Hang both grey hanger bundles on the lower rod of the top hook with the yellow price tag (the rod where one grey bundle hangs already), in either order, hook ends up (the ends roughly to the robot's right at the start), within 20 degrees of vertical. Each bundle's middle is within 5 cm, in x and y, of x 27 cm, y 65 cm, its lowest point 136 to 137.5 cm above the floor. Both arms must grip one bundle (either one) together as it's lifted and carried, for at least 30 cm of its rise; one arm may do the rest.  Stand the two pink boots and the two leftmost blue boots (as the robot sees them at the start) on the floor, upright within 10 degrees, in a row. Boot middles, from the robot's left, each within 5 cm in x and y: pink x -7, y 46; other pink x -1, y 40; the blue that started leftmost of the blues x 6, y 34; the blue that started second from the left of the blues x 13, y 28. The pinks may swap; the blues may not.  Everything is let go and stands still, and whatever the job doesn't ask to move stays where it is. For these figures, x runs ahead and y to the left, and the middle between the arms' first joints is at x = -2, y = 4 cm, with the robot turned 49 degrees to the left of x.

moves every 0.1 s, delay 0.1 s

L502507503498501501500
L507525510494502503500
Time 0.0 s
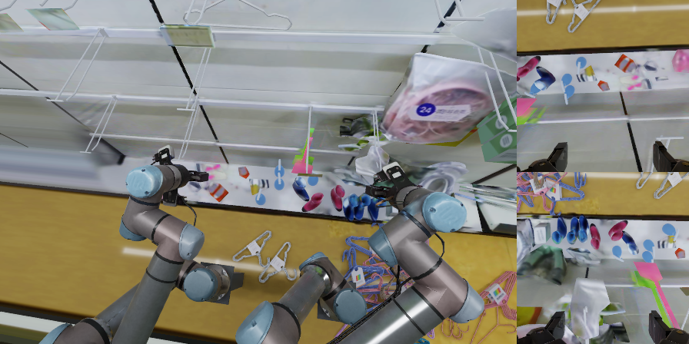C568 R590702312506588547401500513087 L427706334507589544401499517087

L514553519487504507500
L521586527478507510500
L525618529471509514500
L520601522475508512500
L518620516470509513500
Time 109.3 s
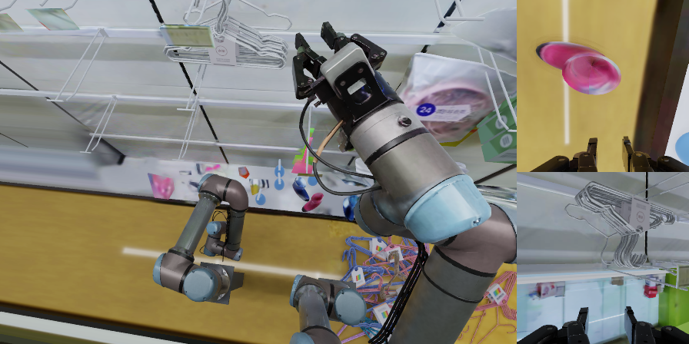C568 R516573335463500593407500463041 L441913320533593516504482598028

L552437526494482510500
L554434527493481510505
L555433527493481510505
L542448520495485508506
L542448520495485508506
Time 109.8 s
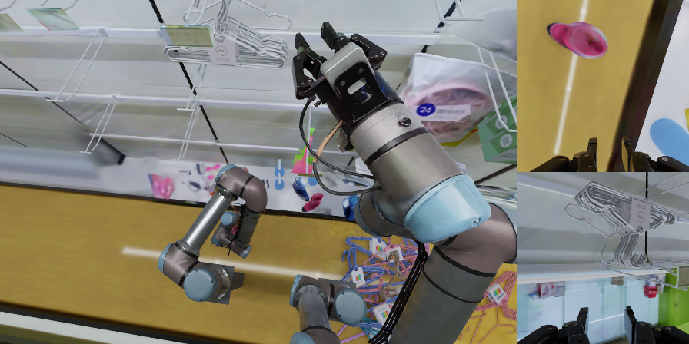C568 R516573335463500593407500463041 L456894328520597514487488598033

L543447521495485508500
L547442523494484509500
L551438525494483510500
L546443523494484509500
L541449520495486508500
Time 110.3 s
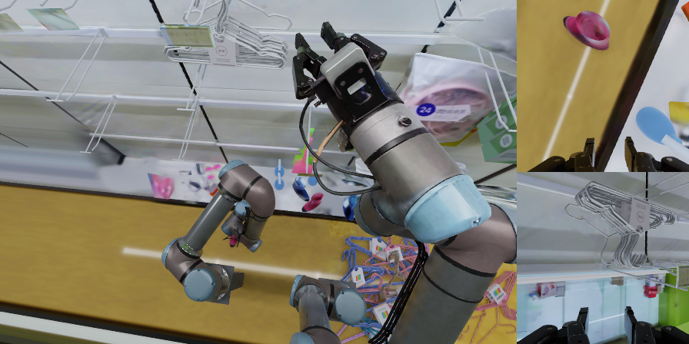C568 R516573335463500593407500463041 L470878335509599510472492596034

L529463515497490505500
L518476509498493503500
L510486506499496502500
L505493503
L503496502
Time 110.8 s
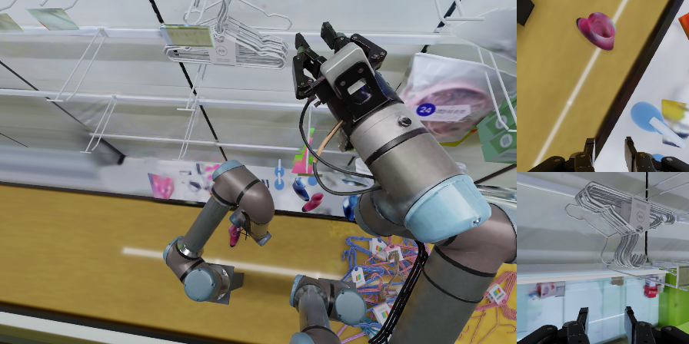C568 R516573335463500593407500463041 L477870338504600508464494593034

L502498502
L501499502
hold
hold
hold
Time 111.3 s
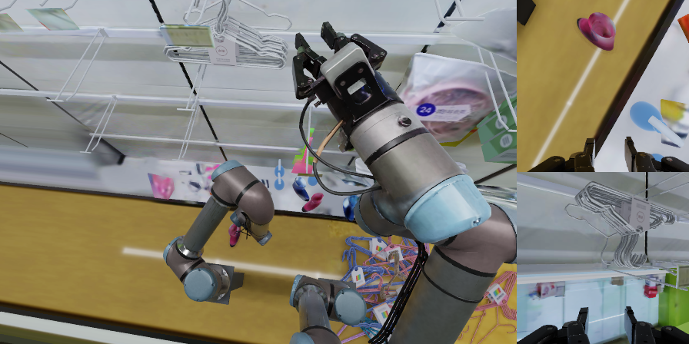C568 R516573335463500593407500463041 L477869338503600508464494593034

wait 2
L503502501
L512507506
L526514514
L544523522499499501500
L563532530499498501500
L582538537499497501500
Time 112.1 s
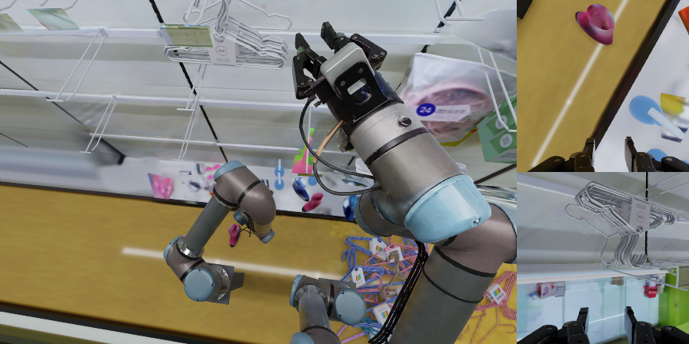C568 R516573335463500593407500463041 L485872342503600508463494593034

L598543540498496502500
L612545541498496502500
L590535531499497502500
L597534529499497502500
L603533526499497502500
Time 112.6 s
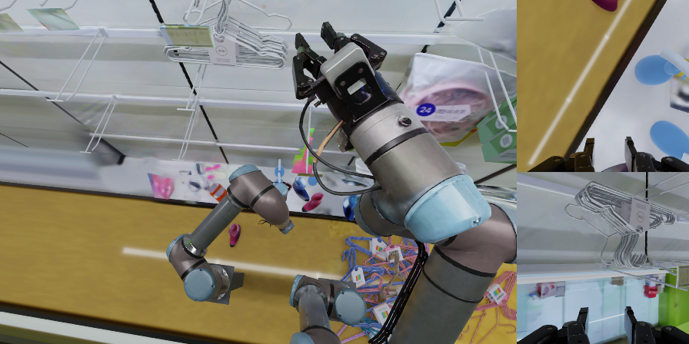C568 R516573335463500593407500463041 L511883353502600507460494592034

L616533524499496502500
L624532520499496502500
L597524513499497502500
L596520508499497502500
L592517503499497502500
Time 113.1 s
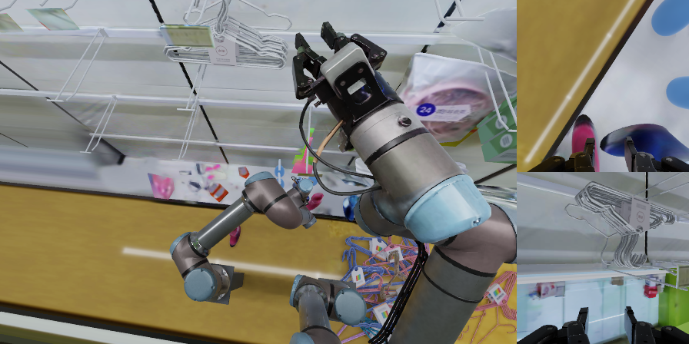C568 R516573335463500593407500463041 L546893360500600506457494590034

L593514499499497502500
L590512495499497502500
L580509492499497502500
L566507491499497502500
L548505492
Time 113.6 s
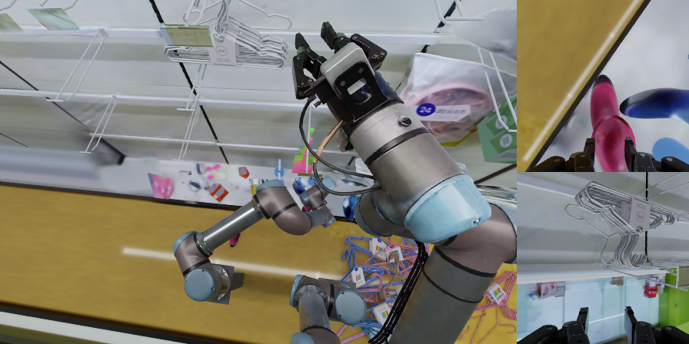C568 R516573335463500593407500463041 L573896360498600505454494589034

L530504494
L517503495
L508502497
L504502497
L501502498
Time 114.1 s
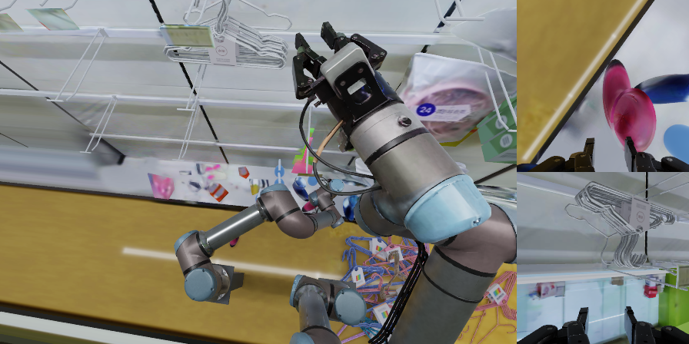C568 R516573335463500593407500463041 L580897359497600505453494588034

hold
hold
hold
hold
hold
hold
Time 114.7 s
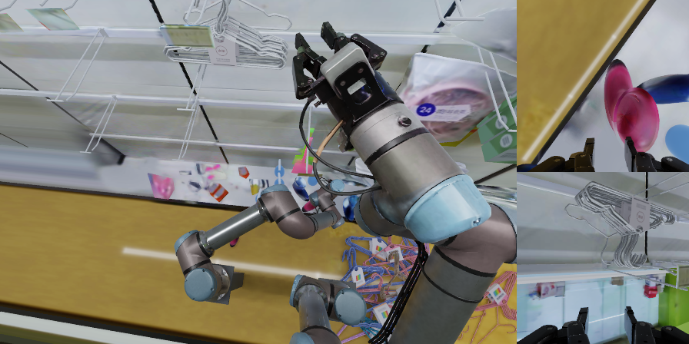C568 R516573335463500593407500463041 L580897358496600505453494588034

hold
L500498501
L501498501
L501498501
L502498501
L502498501
hold
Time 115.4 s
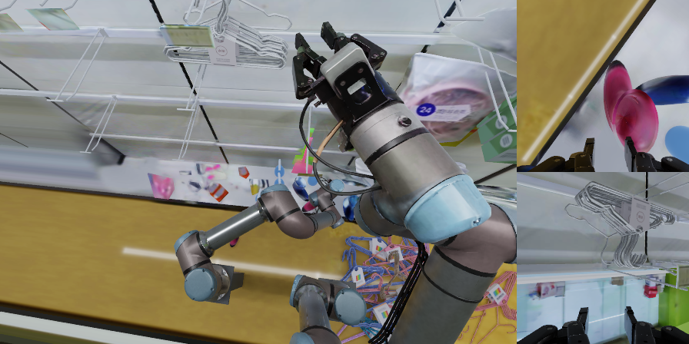C568 R516573335463500593407500463041 L580897358496600505453494588034

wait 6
L496506500
L492511500500499500500
L489515500500498500500
L488516500
L487520499
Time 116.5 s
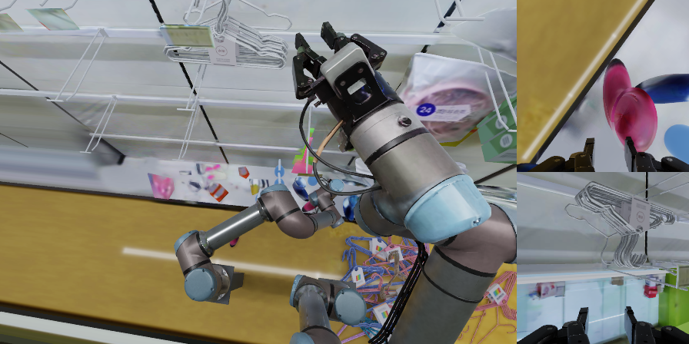C568 R516573335463500593407500463041 L580898359497600505453494588034

L488522500
L489524500500498500500
L489526500
L490526501
L491523501
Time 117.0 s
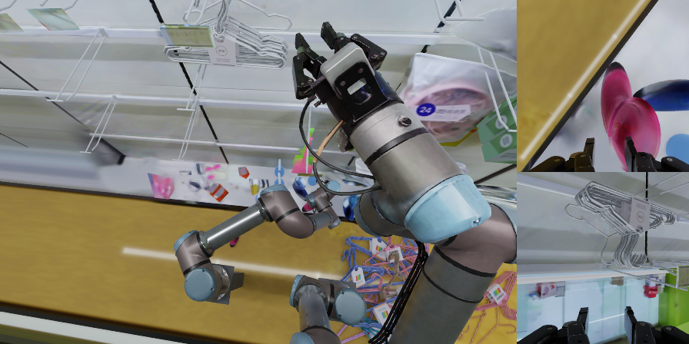C568 R516573335463500593407500463041 L577904359497600505451494587034

L493524501
L495524501
L496526501
L497522500
L497516500
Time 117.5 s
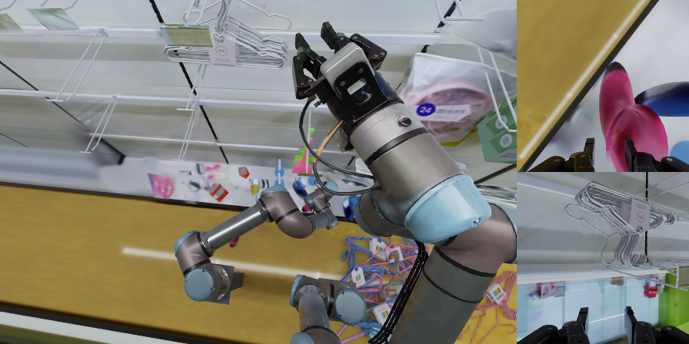C568 R516573335463500593407500463041 L575911359497600505451494587034

L498510499
L498506499500500500466
L498504499500500500466
L498503499500500500466
L498503499
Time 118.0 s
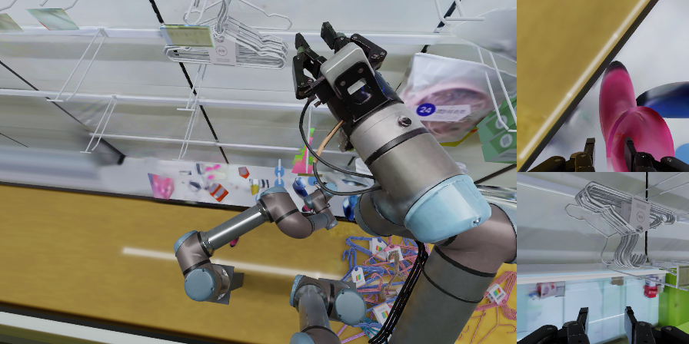C568 R516573335463500593407500463041 L575913359497600505450494587025

L498502499500500501483
L498501499500500501494
L498501499500500501495
L498501499500500501495
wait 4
L498491496
L497480493
L493464481499502498495
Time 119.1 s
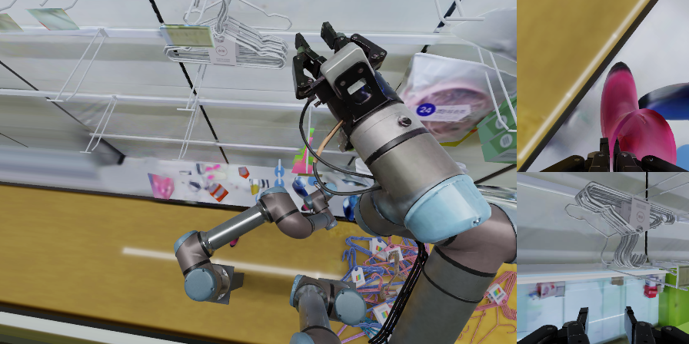C568 R516573335463500593407500463041 L575913359497600506451493587005

L491448471499505497495
L490436460499507495495
L486432451499509494495
L483429445499510494495
L487445457499508495495
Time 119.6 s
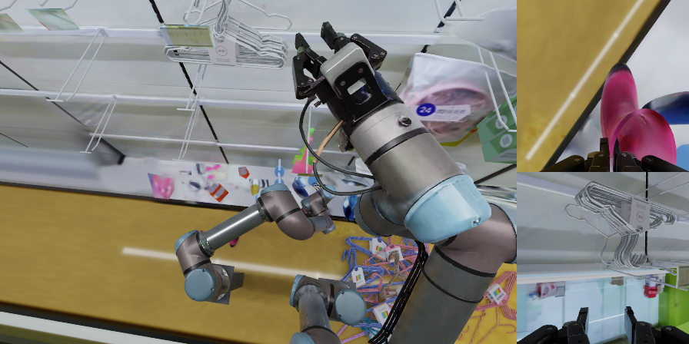C568 R516573335463500593407500463041 L571900350500600505455496589005

L486444455499508495495
L485444454499508495495
L484439449499509495495
L482434445499510494495
L482432443499511494495
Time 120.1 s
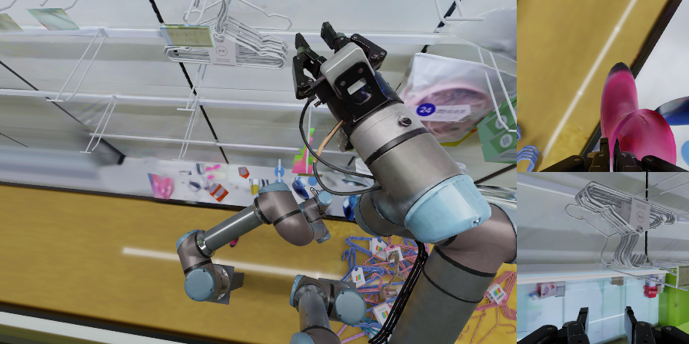C568 R516573335463500593407500463041 L565881334505600503464499593005

L486446456499508495495
L488454462500507496495
L490461468500506496495
L493471477500504497495
L496480484500503498495
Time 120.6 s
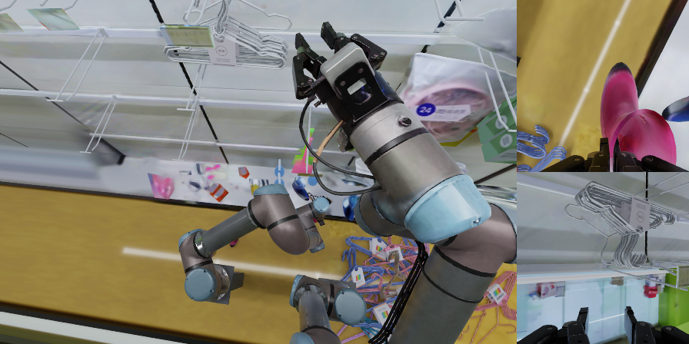C568 R516573335463500593407500463041 L560867322510599502471501596005

L499487491
L501492495
L502494498
L502496499
L502496500
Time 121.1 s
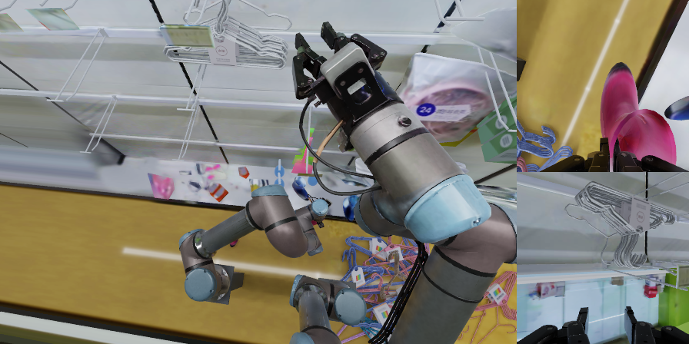C568 R516573335463500593407500463041 L560864320511599502472501596005

L501498500
hold
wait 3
L495508502500498500495
L480528506499492501495
L457556511499483502495
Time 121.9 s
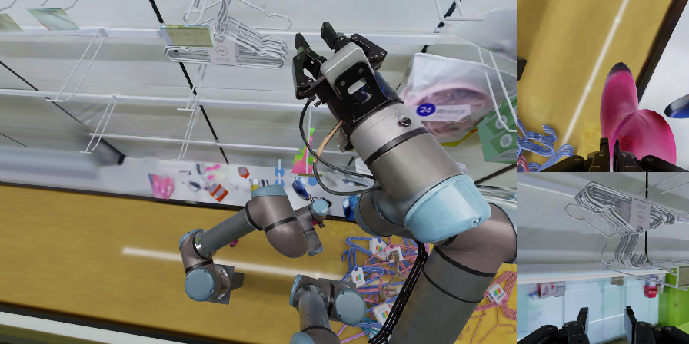C568 R516573335463500593407500463041 L560864320511599502472501596005

L426589514498472504495
L434578512498475503495
L409597510498467504495
L428574506499475503495
L401591502499467504495
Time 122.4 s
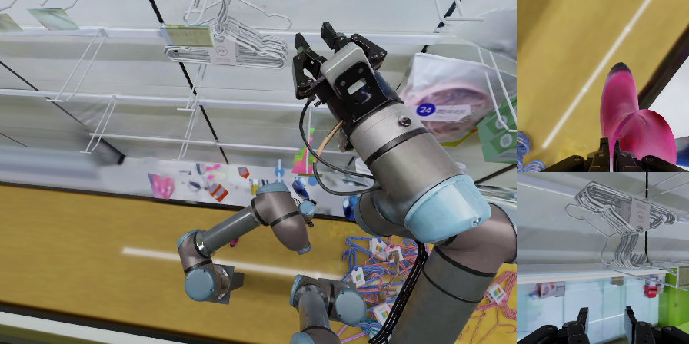C568 R516573335463500593407500463041 L540887323508600502448502585005

L421570499499474504495
L391585493499466505495
L414565492499474504495
L386576483499466505495
L411557485500474504495
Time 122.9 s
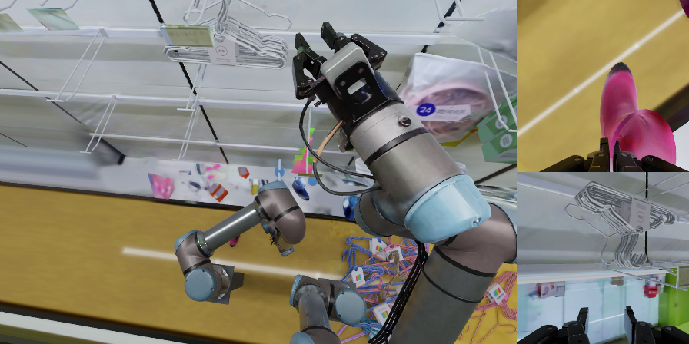C568 R516573335463500593407500463041 L516908323503600503426500568005

L388564475500467504495
L413547479500475503495
L396551470500469504495
L389548464500468504495
L410537470500474504495
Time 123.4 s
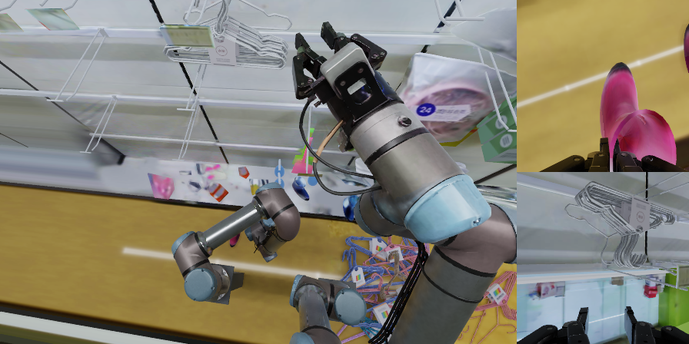C568 R516573335463500593407500463041 L484927316498600503408497540005

L415531468500475503495
L434522474500481503495
L454515481500487502495
L470509487500492501495
L483505493500495501495
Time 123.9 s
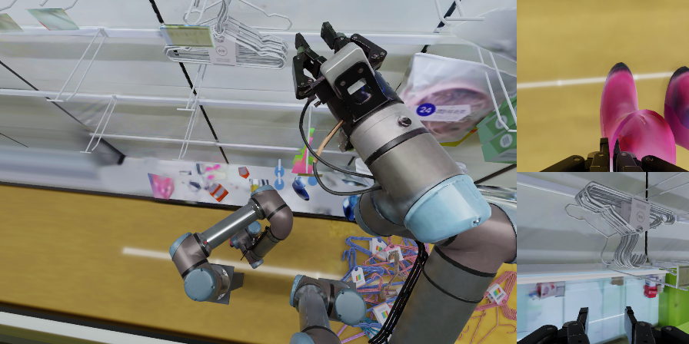C568 R516573335463500593407500463041 L463934309495600502402495520005

L490503496
L494502498
L496501498
L497501499
hold
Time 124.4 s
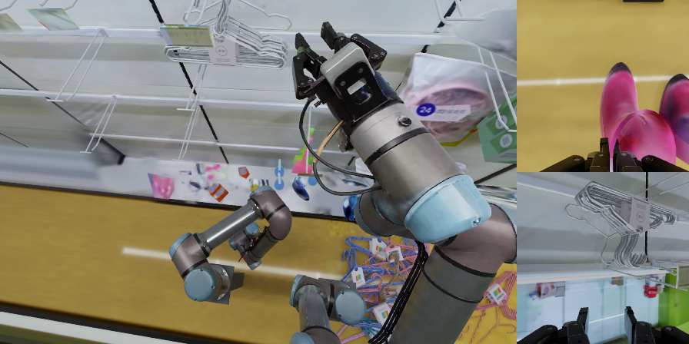C568 R516573335463500593407500463041 L461935308494600502402494517005

hold
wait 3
L497503504
L494506507
L491509511
L490510511
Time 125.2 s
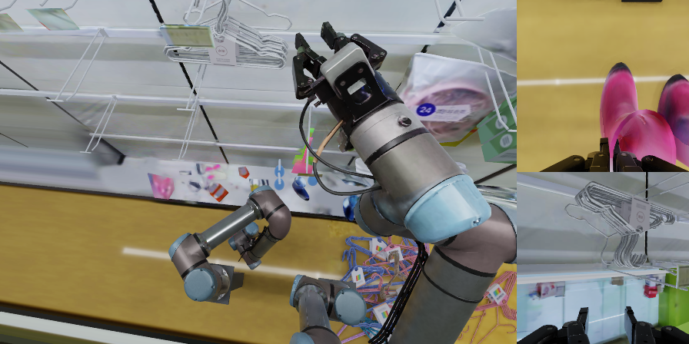C568 R516573335463500593407500463041 L460936309494600502402494517005

L489512512
L488513513
L488514513
L487515514
L490512511
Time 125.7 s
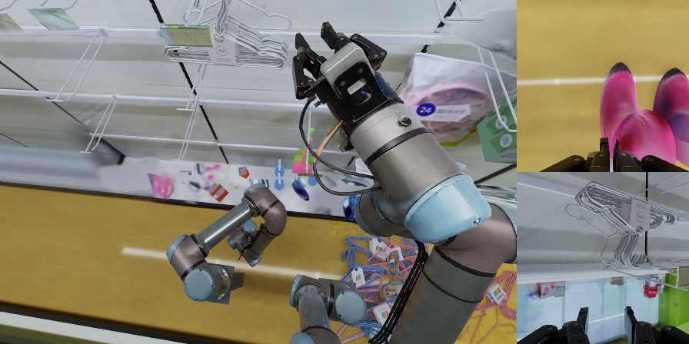C568 R516573335463500593407500463041 L456939312494600502402494517005

L493514508
L496516505
L498513503500500500523
L500509502500500500523
L500506501500500500523
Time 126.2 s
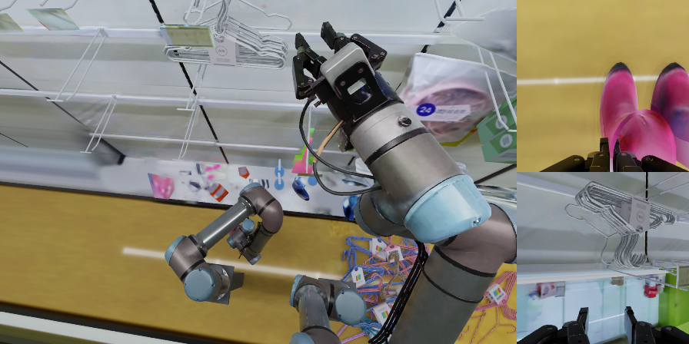C568 R516573335463500593407500463041 L454943314494600502402494517005

L501503501500500500523
L500502500500500500509
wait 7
L501488500
L502477500
L512460500500495498500
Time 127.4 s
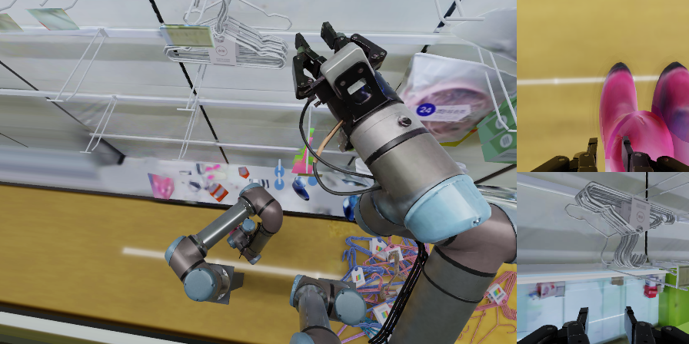C568 R516573335463500593407500463041 L454943314494600502402494517028

L522446501500490496500
L536438500501483494500
L547434499501477492500
L555433499501473491500
L560433498501471490500
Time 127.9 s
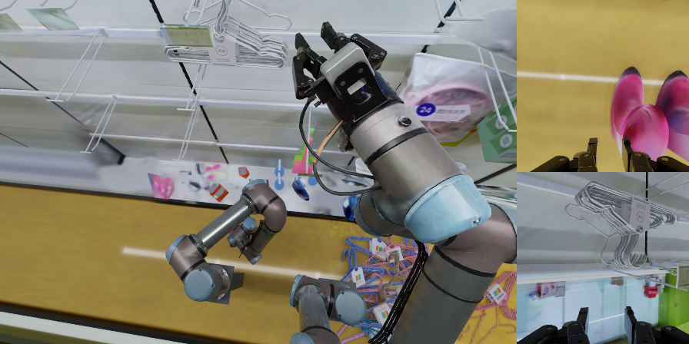C568 R516573335463500593407500463041 L461929314498600502400498505028

L562433498500470490505
L563434498500470489505
L563434498500470489507
L563434498500470489507
L555442498500473491500
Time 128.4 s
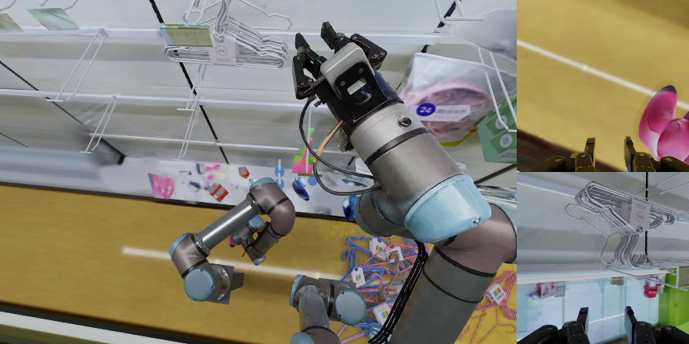C568 R516573335463500593407500463041 L481907314509600504405509471033

L548449498500477492500
L533464498500484494500
L521477499500490496500
L512487499500494498500
L507493500500497499500
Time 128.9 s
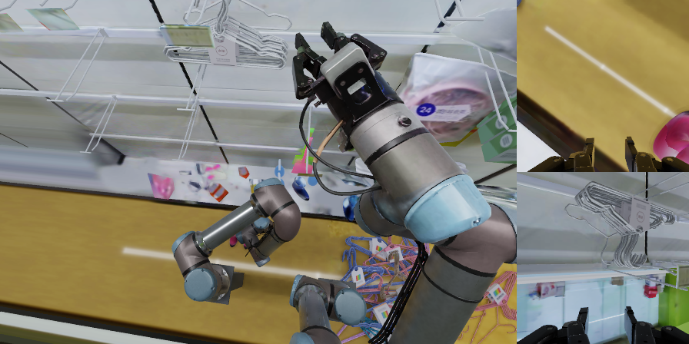C568 R516573335463500593407500463041 L492896313514599506412515454035

L504496500
L502498500
hold
hold
hold
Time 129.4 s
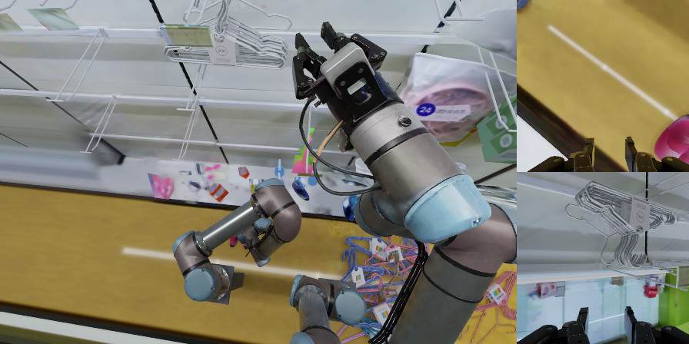C568 R516573335463500593407500463041 L493895313514599506414515452035

hold
L501501501
L504502505501497499500
L509504510501492498500
L516506518502486497500
L523509526502481496500
L529511533503475495500
L535513540503470493500
L540513546503466492500
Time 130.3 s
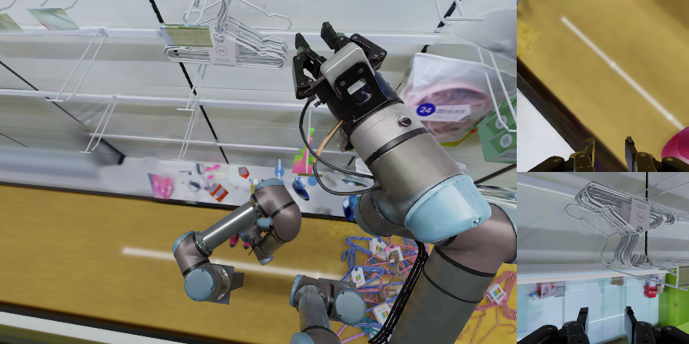C568 R516573335463500593407500463041 L500897320517598511424520438035

L544512552503462490500
L548511556503459488500
L551509560503456486500
L553507563503455485500
L554504565502454483500
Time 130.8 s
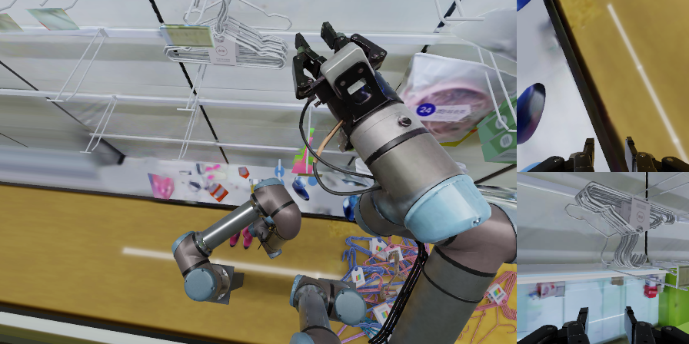C568 R516573335463500593407500463041 L514900336521595522458530414035

L553501566502453482500
L552498566501454481500
L551495564501455480500
L548493562501456479500
L545491559500459479500
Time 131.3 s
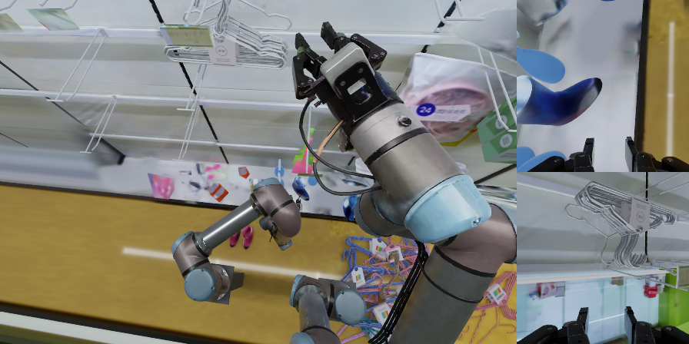C568 R516573335463500593407500463041 L529899354525591534504534406035

L541490555500462479500
L537489551500465481500
L532489545500469482500
L527490538499474485500
L521492531499479487500
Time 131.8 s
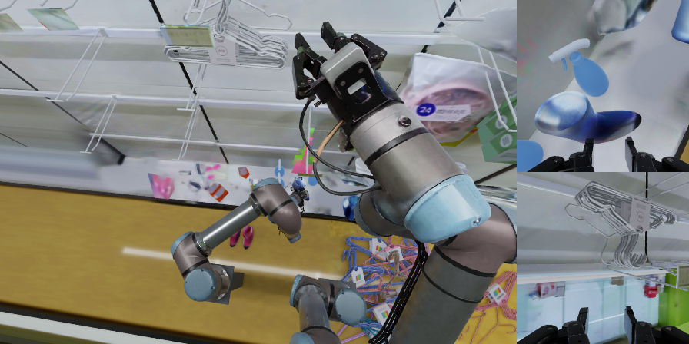C568 R516573335463500593407500463041 L542896370528585545546529416035

L515494522499485491500
L509497514500491494500
L504499508500495497500
L501501504500497498500
L500502502
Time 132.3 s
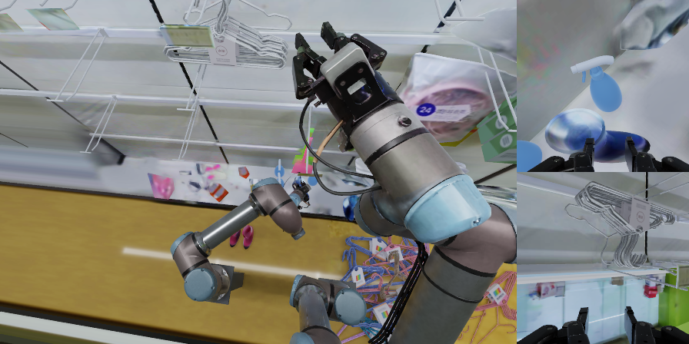C568 R516573335463500593407500463041 L547894376529583548560524424035

L499502501
hold
hold
hold
hold
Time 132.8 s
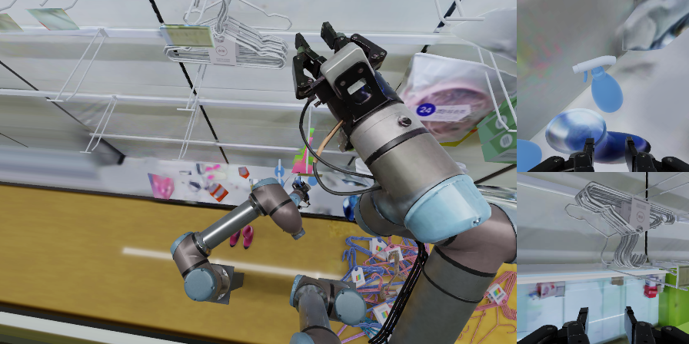C568 R516573335463500593407500463041 L546894376529582549561523424035

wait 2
L502503504
L503507509
L504510514
L503510512
L504512512
L504513512
L505516513
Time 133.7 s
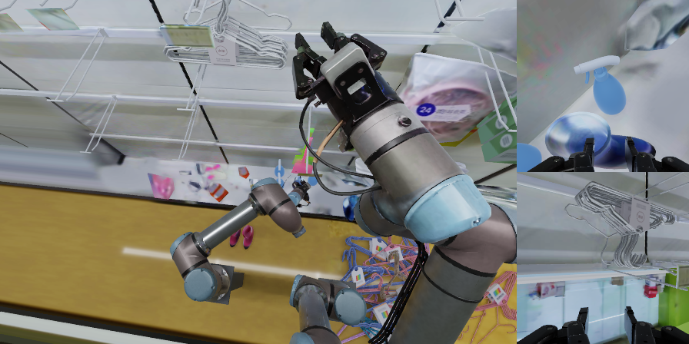C568 R516573335463500593407500463041 L547897380529582549561523424035

L506517514
L506518515
L505515512
L506516512
L506517511
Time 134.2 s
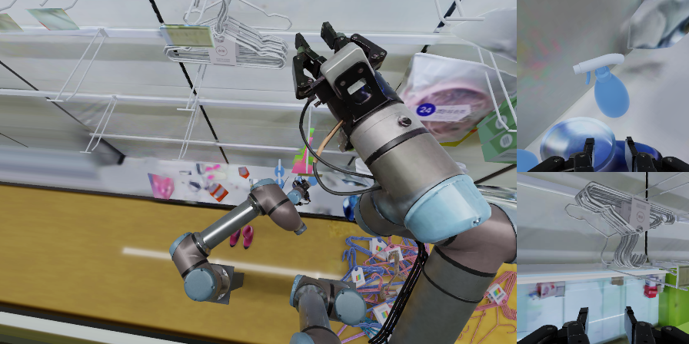C568 R516573335463500593407500463041 L549902384529582549561523424035

L507519511
L505515509
L503510506
L502505503
L501502501500500501465
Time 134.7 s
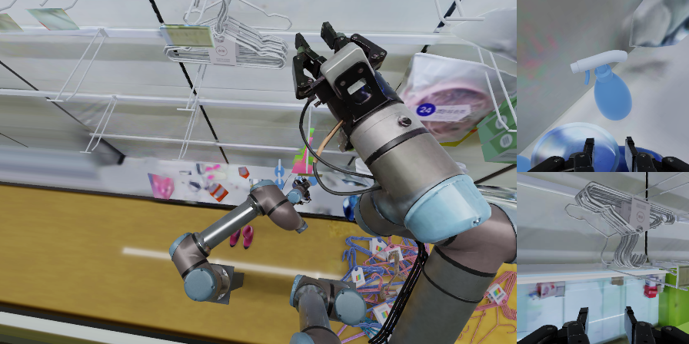C568 R516573335463500593407500463041 L551906387529582549561523424035

L500501500500500501465
L500500499500500500465
hold
L501500499500500500482
L501500499500500500486
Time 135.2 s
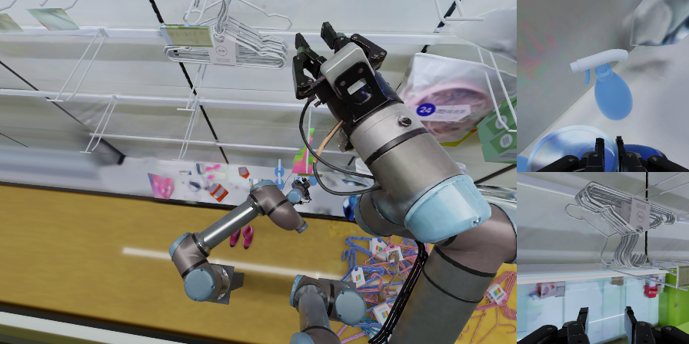C568 R516573335463500593407500463041 L550906387529583549561523424013

L500500499500500500487
L500500500500500500487
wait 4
L499490497500501500490
L498480494500503500490
L495463482500509498490
L493448473500515496490
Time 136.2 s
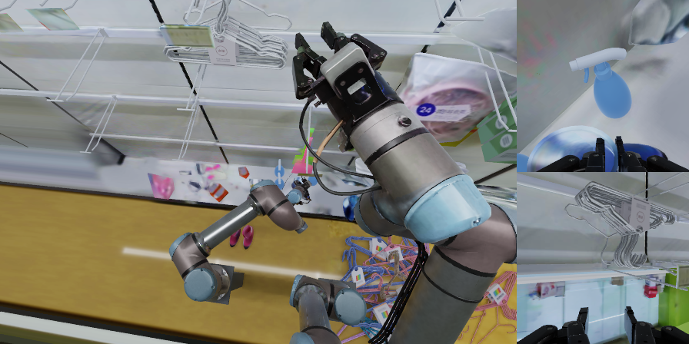C568 R516573335463500593407500463041 L550904385529583548560523423013

L490439461500521495490
L486434453500525494490
L484432447501528494490
L483431444501530493490
L482430442501531493490
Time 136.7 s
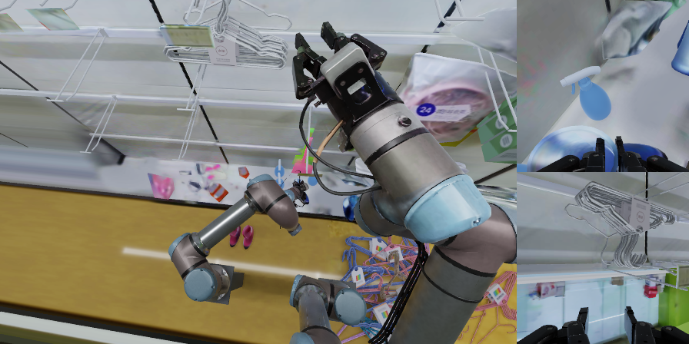C568 R516573335463500593407500463041 L546889374542581540544521413013

L486446456501524494490
L486446455501524494490
L486445455501524494490
L484441450501526494490
L485444453501525494490
